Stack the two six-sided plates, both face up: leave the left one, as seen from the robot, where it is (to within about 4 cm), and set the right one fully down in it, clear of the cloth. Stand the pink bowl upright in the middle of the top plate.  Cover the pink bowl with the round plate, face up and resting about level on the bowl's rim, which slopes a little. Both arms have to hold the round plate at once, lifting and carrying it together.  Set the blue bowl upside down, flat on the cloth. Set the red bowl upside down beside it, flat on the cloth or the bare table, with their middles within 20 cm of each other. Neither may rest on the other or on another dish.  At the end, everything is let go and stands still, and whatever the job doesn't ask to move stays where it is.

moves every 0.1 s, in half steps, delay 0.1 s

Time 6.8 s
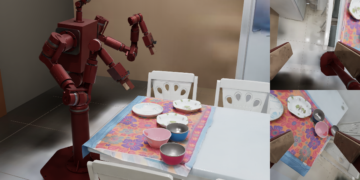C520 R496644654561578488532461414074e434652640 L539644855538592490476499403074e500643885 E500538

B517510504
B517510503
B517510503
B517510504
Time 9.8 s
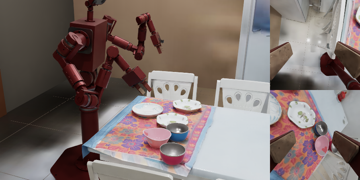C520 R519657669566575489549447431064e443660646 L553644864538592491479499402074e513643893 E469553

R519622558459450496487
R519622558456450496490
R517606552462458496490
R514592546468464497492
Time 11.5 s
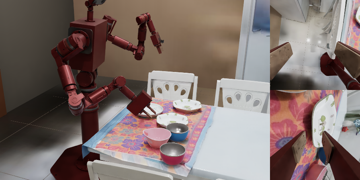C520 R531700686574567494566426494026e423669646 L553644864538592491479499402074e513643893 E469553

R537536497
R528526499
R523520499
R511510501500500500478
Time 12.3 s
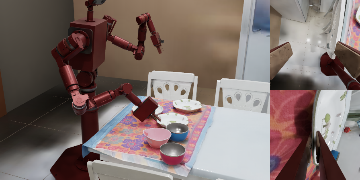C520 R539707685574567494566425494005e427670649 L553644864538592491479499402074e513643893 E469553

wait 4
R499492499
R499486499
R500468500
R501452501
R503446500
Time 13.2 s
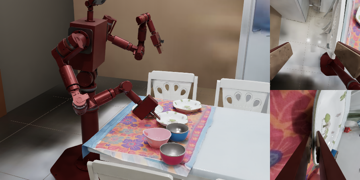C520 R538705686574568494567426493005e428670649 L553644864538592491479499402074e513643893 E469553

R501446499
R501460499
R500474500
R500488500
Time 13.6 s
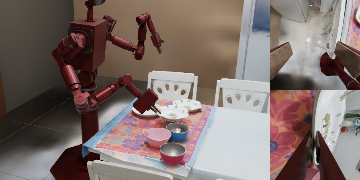C520 R539695686574567494567426494005e431668648 L553644864538592491479499402074e513643893 E469553

hold
hold
hold
R504500507
R509500516
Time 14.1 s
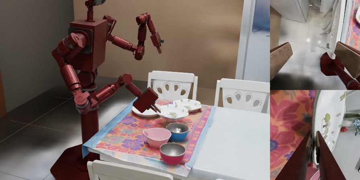C520 R539693686574567494567426494005e432667648 L553644864538592491479499402074e513643893 E469553

R518498535499498501496
R525496550
R537494572500498503496
R545494586501498504496
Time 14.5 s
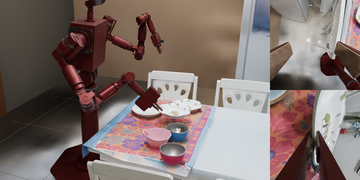C520 R543693693573568494568427495005e439668654 L553644864538592491479499402074e514643893 E469553

R551494599501498504496
R555492604
R556492608500498503496
R556492608500498506496
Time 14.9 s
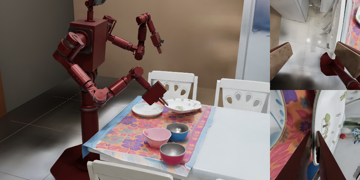C520 R554692714571570495570429495005e453666671 L553644864538592491479499402074e514643893 E469553

R553490608498496504496
R553488608500496503496e548470608
R550494598e535470605
R544502592501498504496
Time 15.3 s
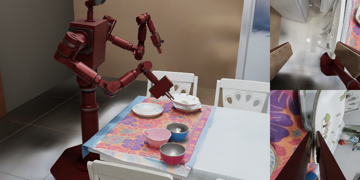C520 R565691735569573496573431497005e465661690 L553644864538592491479499402074e513643893 E469553

R527524554
R510544523
R501544504e482514519
R501530501e482514516
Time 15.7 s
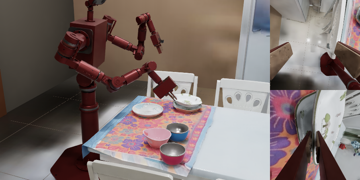C520 R570697745567574496574433497005e468657701 L553644864538592491479499402074e513643893 E469553

R500520503
R499516501
R500508500500500500514
R500502500500500500514
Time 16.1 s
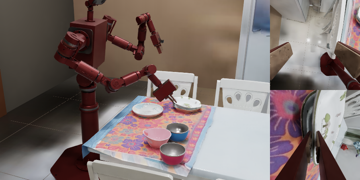C520 R570702745567574496574433497009e466659703 L553644864538592491479499402074e513643893 E469553

R500500500500500500505
hold
hold
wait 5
R492492499
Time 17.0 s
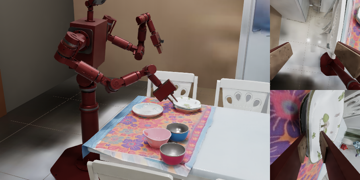C520 R570701745568574496574432497018e466659703 L553644864538592491479499402074e513643893 E469553

R484484500
R477476501
R474472501
R472456501
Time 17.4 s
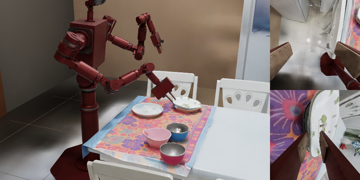C520 R566697746568574497574432497018e465660702 L553644864538592491479499402074e513643893 E469553

R469440501
R458442468506504500506e481518479
R449448433513506502506e469530456
R447476400518508503500
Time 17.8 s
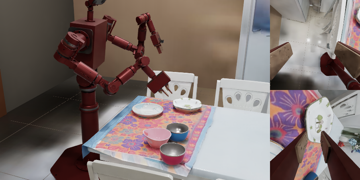C520 R559685742568574498573432495023e462663698 L553644864538592491479499402074e513643893 E469553

R449496385521508503500
R450506376521510506500
R450504376522510504500
R448504378522510504500
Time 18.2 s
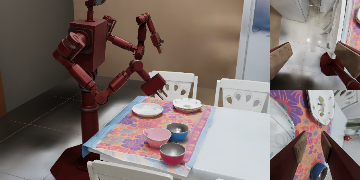C520 R548683718566575505574436480024e451670682 L553644864538592491479499402074e513643893 E469553

R448504378522510504500
R449502379522510504505
R449502379520508504505
R449502379520508504500
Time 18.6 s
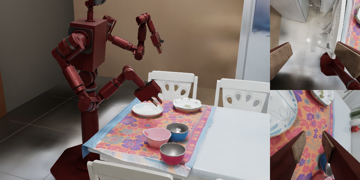C520 R537683693564575513574443465028e437672665 L553644864538592491479499402074e513643893 E469553

R449502379522510504500
R448502381522510504500
R448502381522510504500
R449502379522510504500e433476439
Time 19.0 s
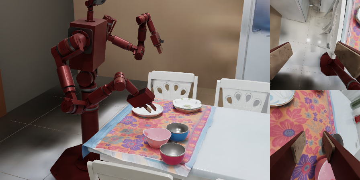C520 R527683668563574522573451453029e423670651 L553644864538592491479499402074e513643893 E469553

R451500381522510504500e440472444
R455500395518508503505
R461500414515506502505
R474502443511506504500
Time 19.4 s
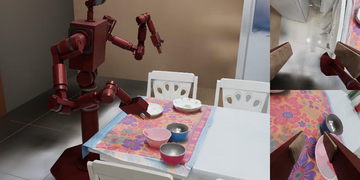C520 R517683645563572529571460442033e412666642 L553644864538592491479499402074e513643893 E469553

R484500464507504502500
R493500483
R498500494
hold
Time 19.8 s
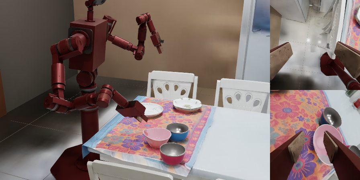C520 R514683638563571530570464439034e409664639 L553644864538592491479499402074e513643893 E469553

hold
R507512502
R514524504
R524542506
R529558506
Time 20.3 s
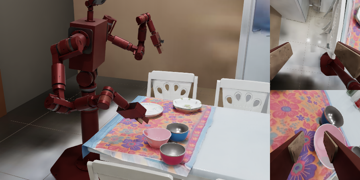C520 R516687638563571531570464439034e410665640 L553644864538592491479499402074e513643893 E469553

R524554503
R516544497
R510532494
R509524495
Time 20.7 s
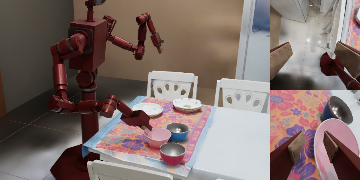C520 R520697638563571531570464439034e412667644 L553644864538592491479499402074e513643893 E469553

R504512496500500500466
R500504500500500500466
R499500501500500500491
R500500500500500500495
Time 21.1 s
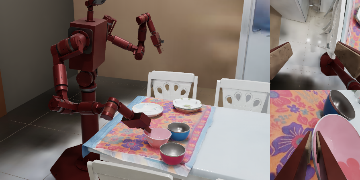C520 R521699637563571530570464439006e413667644 L553644864538592491479499402074e513643893 E469553

R500500500500500500495
R500500500500500500495
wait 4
R494494502
R487486503
R490464504
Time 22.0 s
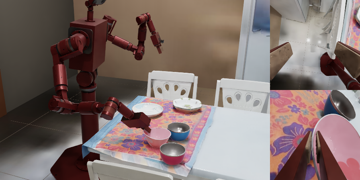C520 R520699638563572531570464439006e413667644 L553644864538592491479499402074e514643893 E469553

R496444501
R499436499
R500436497
R501452499
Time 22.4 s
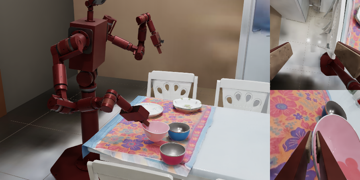C520 R519689638562572531571465438006e413665641 L553644864538592491479499402074e514643893 E469553

R501470499
R500486500
R500496500
hold
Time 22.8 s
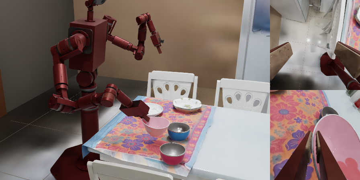C520 R519683638562572531571465439006e415664639 L553644864538592491479499402074e514643893 E469553

hold
R505494509
R509492516
R521484535
R528478553
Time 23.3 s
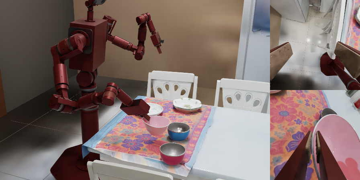C520 R520682641563572530570465438006e417664640 L553644864538592491479499402074e514643893 E469553

R538470576
R547464592
R555466607
R561470614
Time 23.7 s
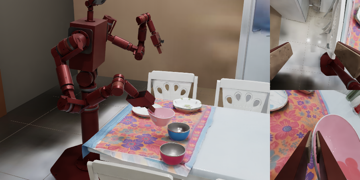C520 R529676657562572530570465438006e427666645 L554644864538592491479499402074e514643893 E469553

R561480620
R561486620
R560490618
R561492620500500497495
